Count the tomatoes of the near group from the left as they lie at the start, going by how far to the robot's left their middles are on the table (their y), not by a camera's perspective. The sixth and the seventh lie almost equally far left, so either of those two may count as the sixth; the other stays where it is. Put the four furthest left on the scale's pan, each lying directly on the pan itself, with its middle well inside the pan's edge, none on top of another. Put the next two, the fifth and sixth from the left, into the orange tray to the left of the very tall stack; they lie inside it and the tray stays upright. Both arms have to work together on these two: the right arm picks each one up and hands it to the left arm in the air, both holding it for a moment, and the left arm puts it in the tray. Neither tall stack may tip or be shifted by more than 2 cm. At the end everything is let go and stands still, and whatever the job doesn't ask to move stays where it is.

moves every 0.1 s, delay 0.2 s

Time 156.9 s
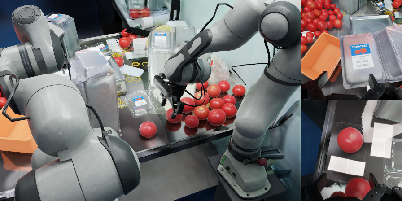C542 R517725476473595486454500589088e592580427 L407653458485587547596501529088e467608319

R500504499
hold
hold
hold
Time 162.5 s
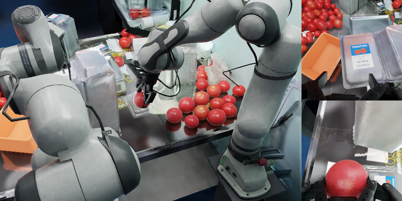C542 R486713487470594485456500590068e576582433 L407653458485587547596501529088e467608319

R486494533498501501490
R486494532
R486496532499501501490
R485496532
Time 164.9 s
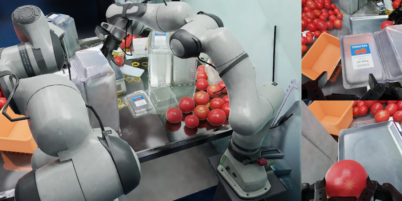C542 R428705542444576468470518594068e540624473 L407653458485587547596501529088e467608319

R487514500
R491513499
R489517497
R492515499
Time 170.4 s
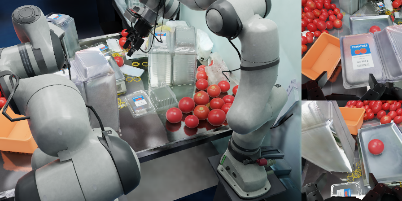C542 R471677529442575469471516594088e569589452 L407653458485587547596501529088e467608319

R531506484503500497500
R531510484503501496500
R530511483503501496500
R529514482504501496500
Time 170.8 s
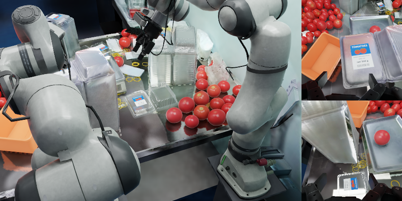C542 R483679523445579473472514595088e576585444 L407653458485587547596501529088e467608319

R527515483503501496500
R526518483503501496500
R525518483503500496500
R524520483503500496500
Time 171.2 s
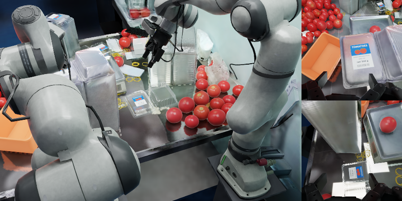C542 R493685517449583476474511596088e581582437 L407653458485587547596501529088e467608319

R523521483503501496500
R522523484503501497500
R523523483504501496500
R523523483503500496500
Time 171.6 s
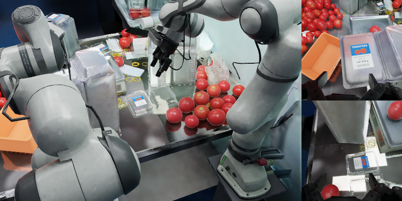C542 R504694510455587481475508596088e586581431 L407653458485587547596501529088e467608319

R521522484503500496500
R521523485503501496500
R522523485504501496500
R522522482503501496500
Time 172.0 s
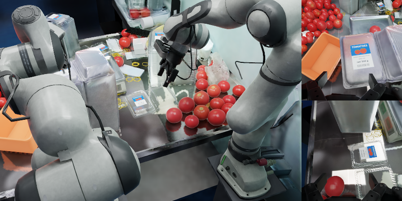C542 R512704504460590485476506597088e589580426 L407653458485587547596501529088e467608319

R522522483503501496500
R522523485503501496500
R521522485503500496500
R513513490
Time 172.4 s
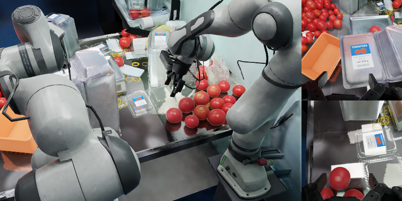C542 R521713497465593489477503597088e591580423 L407653458485587547596501529088e467608319

R510511492502501498500
R510512493
R512516491502501498500
R508511494
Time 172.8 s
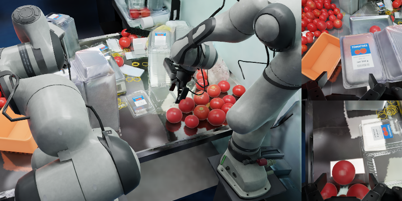C542 R526719493469595492478501598088e591580422 L407653458485587547596501529088e467608319

R503509496
R502510496
R503510498
R502508498
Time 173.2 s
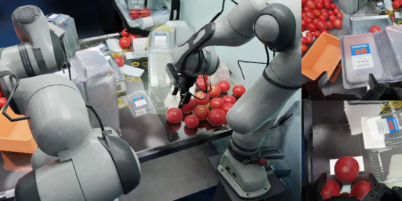C542 R528723492470595493478500598088e591580423 L407653458485587547596501529088e467608319

R502507498
R502508498
R502508498
R502505499
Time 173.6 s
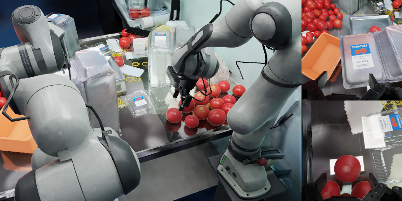C542 R529726491470595493478500598088e589580425 L407653458485587547596501529088e467608319

R501502499
hold
hold
hold
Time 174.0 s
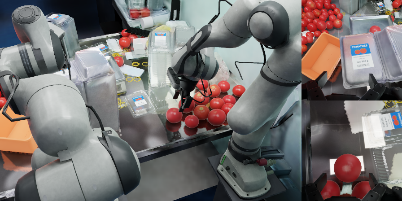C542 R529727491469595493478500598088e588580426 L407653458485587547596501529088e467608319

hold
hold
hold
hold
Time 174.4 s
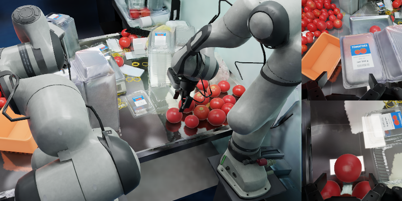C542 R530727491469595493478500598088e588580426 L407653458485587547596501529088e467608319

hold
hold
hold
hold
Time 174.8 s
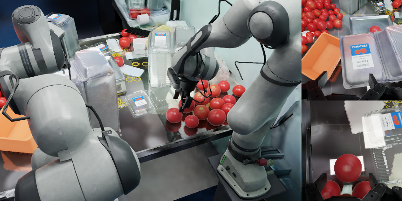C542 R530727491469595493478500598088e588580426 L407653458485587547596501529088e467608319

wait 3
R499508498
R497517496
R496525497
R494525499
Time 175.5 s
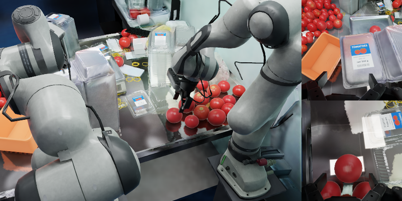C542 R529730490469595493478500598088e586581429 L407653458485587547596501529088e467608319

R492521501
R492520500
R493519500
R493517500
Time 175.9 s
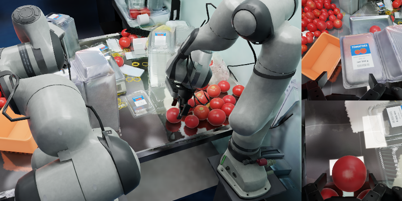C542 R527738489469595493478500598088e578582436 L407653458485587547596501529088e467608319

R495512500
R496509500
R497504500
R498502501
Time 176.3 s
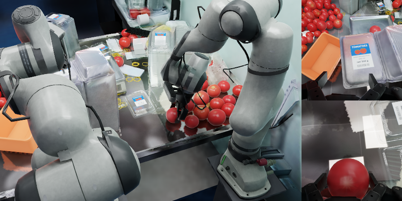C542 R526744489469595493478500598088e571585441 L407653458485587547596501529088e467608319

R499500501500500499460
R499500500500500499460
R499501500500500500460
R499501500500500500460
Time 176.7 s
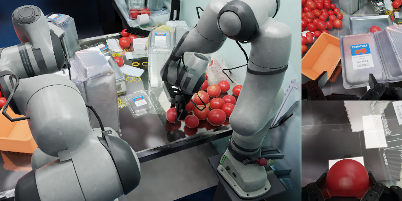C542 R525744489470595493478500598075e571585441 L407653458485587547596501529088e467608319

R499501499500499500460
R499501500499499500460
R498491499499500500460
R497481499
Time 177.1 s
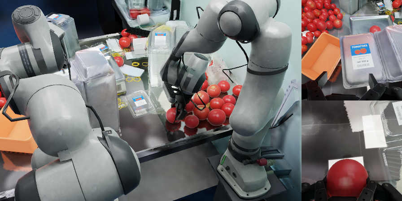C542 R525744489470595494478499598067e572584440 L407653458485587547596501529088e467608319

R496461499
R497449498
R500445498
R502449499
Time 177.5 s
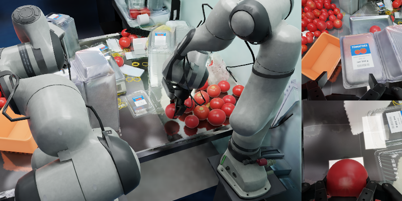C542 R523731489469595493478500598067e582582431 L407653458485587547596501529088e467608319

R502473500
R501492500
R501505501
R500502502
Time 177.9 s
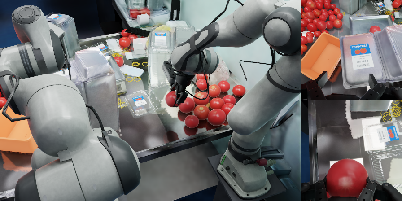C542 R524717488469595493478500598067e595580418 L407653458485587547596501529088e467608319

R498498502
R499499501
hold
hold
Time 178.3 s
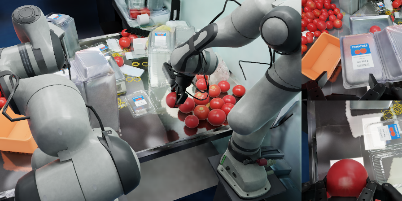C542 R524719488469595493478500598067e594580419 L407653458485587547596501529088e467608319

R487488507500502501490
R474476514499504503490
R467471517499504504490
R472477515499504503490
R475483515499504502490
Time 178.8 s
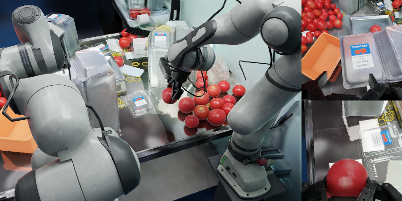C542 R516710493465594494482500598067e593580420 L407653458485587547596501529088e467608319

R472482516499504503490
R471482518499504503490
R473484517499504503490
R472486517499504503490
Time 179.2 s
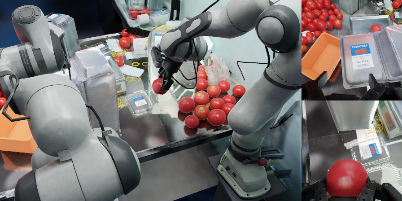C542 R506704499462592495487500599067e591580422 L407653458485587547596501529088e467608319

R471485519499504503490
R471488520499504503490
R470489519499503503490
R471491520499504504490
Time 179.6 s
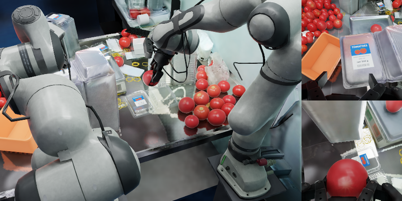C542 R494697507457590497494500600067e585581428 L407653458485587547596501529088e467608319

R470491521498504504490
R470493522498504504490
R470494522498504504490
R470496522498504504490
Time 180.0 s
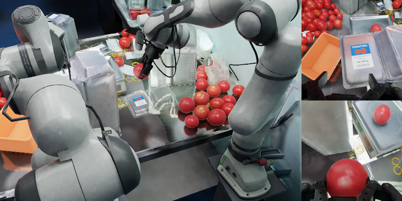C542 R484694514452588498499502600067e579582434 L407653458485587547596501529088e467608319

R470497522498504504490
R470499523498504504490
R470499524498505504490
R471501524498505504490
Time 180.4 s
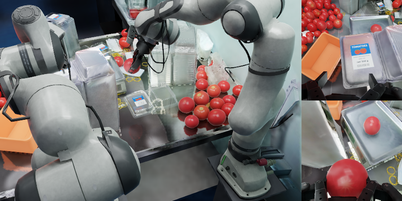C542 R471693524447585498505505600067e571585442 L407653458485587547596501529088e467608319

R470502524498504504490
R471504524498504504490
R471504525498504504490
R472505524499504504490
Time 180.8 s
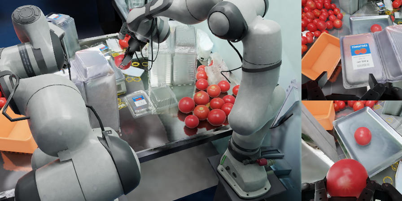C542 R459694533442582500511508599067e563590450 L407653458485587547596501529088e467608319

R472506524499505505490
R472507525498505505490
R472507525498504504490
R472506526498504504490
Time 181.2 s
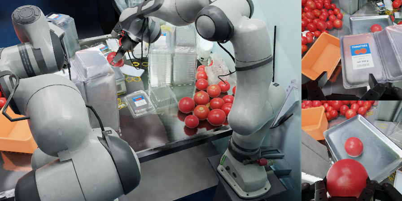C542 R448696542437578502517511598067e556597458 L407653458485587547596501529088e467608319

R472506524498504505490
R472507524498504505490
R472508526498504504490
R471507525498505504490
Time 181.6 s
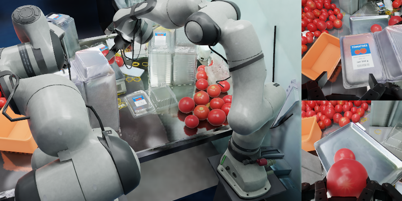C542 R439699551434575504521514597067e550605465 L407653458485587547596501529088e467608319

R471506525498505504490
R472507524498504505490
R472509524498504505490
R473514522498504504490
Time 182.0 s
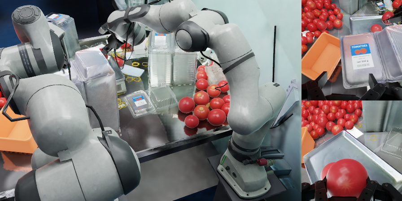C542 R428702560430571506527518595067e544617471 L407653458485587547596501529088e467608319

R475516519499503503490
R483511511
R488510508
R490510507
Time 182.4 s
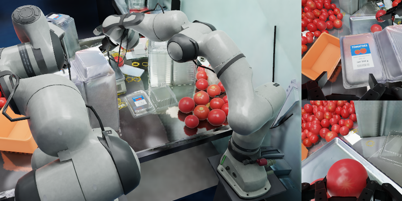C542 R418709568427567508530521593067e538631477 L407653458485587547596501529088e467608319

R489514506
R492512505
R495506504
R497504503
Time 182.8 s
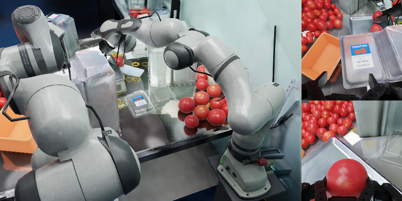C542 R413714570427567508530521593067e535640478 L407653458485587547596501529088e467608319

R497508502
R496509502
R496504503
R497504503
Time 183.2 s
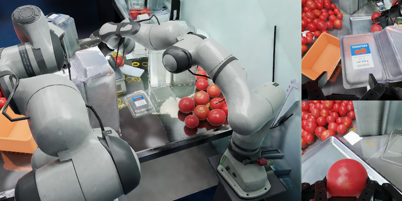C542 R412717570426567508530522593067e534645479 L407653458485587547596501529088e467608319

R498506502
R498505502
R499502502500501500521
R500499502500501500521
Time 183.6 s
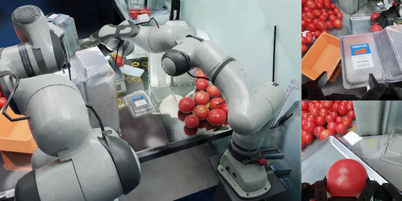C542 R411718570426567508530521593067e533647479 L407653458485587547596501529088e467608319

R501499502500501500521
R501500501499500500514
R501502500499500500505
R501502501
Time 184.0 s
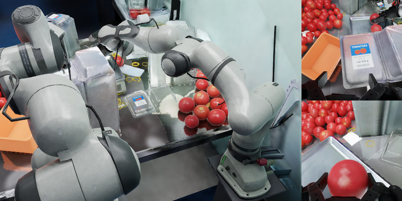C542 R410718571426567509531521593088e533648479 L407653458485587547596501529088e467608319

R501502501
R501502501
R501502501
R501502501
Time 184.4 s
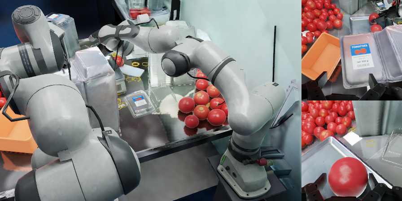C542 R410718571426567508530522593088e533648479 L407653458485587547596501529088e467608319

R501502501
R501502501
R501502501
hold
hold
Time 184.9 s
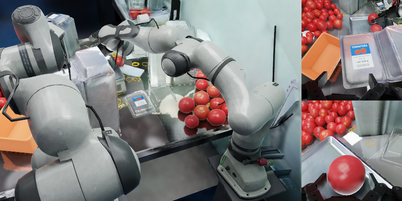C542 R411719571426567508531522593088e533648479 L407653458485587547596501529088e467608319

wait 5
R511485498
R521471497
R534457488499502499500
R538457480498503498500
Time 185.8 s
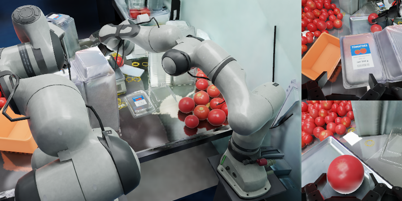C542 R414713571426567509531522593088e536640478 L407653458485587547596501529088e467608319

R538464471497505496500
R536466469496506496500
R533474473496506497500
R530480477497506497500
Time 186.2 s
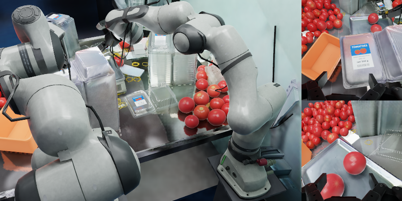C542 R428696562429570510537525589088e545616471 L407653458485587547596501529088e467608319

R527485480498505497500
R526485480498505497500
R528484479497505497500
R530486480497504497500
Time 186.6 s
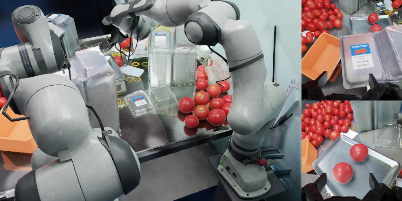C542 R437689554432572512543527586088e551603462 L407653458485587547596501529088e467608319

R530489479497504497500
R530491478497505497500
R531492477498505497500
R531493478498505498500
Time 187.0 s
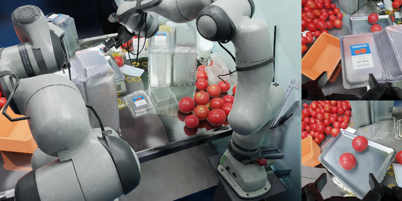C542 R448683546435575513549529582088e559593454 L407653458485587547596501529088e467608319

R532496478497506497500
R533499479496508495500
R532501478495510494500
R532501478495511494500
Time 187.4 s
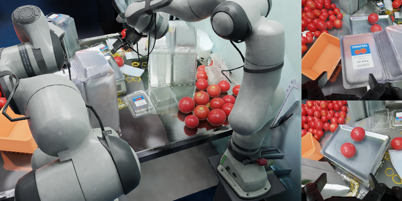C542 R461681536440579515558530576088e569586443 L407653458485587547596501529088e467608319

R533504479495511493500
R533505480495511493500
R532508480494511494500
R532509480494511494500
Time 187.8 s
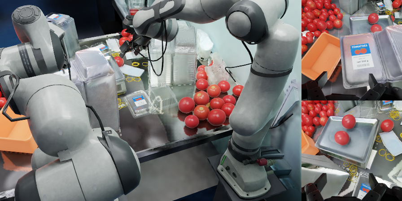C542 R472681529449584517570530565088e576583436 L407653458485587547596501529088e467608319

R533511480495510494500
R532511480495510493500
R531514480495511494500
R530514482495511494500
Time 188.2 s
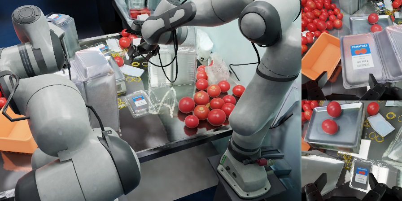C542 R484685521459590517581528551088e582581430 L407653458485587547596501529088e467608319

R530516482495510494500
R530516482495510494500
R529516483495511494500
R529516482495511494500
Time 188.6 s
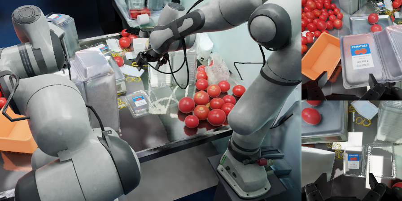C542 R497692513471595514591523534088e587580424 L407653458485587547596501529088e467608319

R529516482495510494500
R530516482495510494500
R530517482495511494500
R529516481495511494500
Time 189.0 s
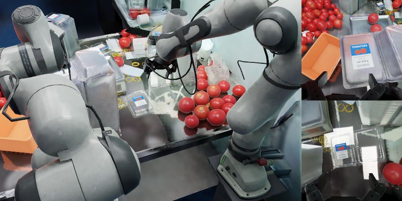C542 R508699506481598511597517519088e590580420 L407653458485587547596501529088e467608319

R529516482495510494500
R529516482495510494500
R529516482494511494500
R528516482495511494500
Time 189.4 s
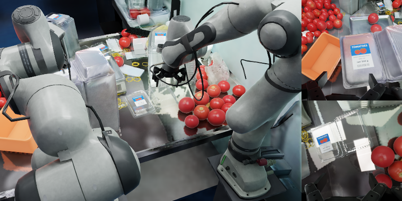C542 R520706498491599505600509503088e591580416 L407653458485587547596501529088e467608319

R528515482495510494500
R529516481495510494500
R529516481495511494500
R528516483495510494500
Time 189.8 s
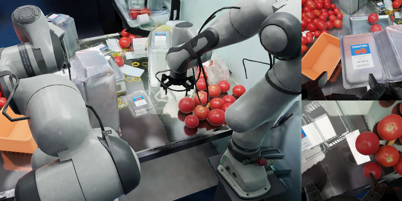C542 R531713491500600498599500487088e592581414 L407653458485587547596501529088e467608319

R517510489497506497500
R513509492498505498500
R513510491497506497500
R516513489497506496500
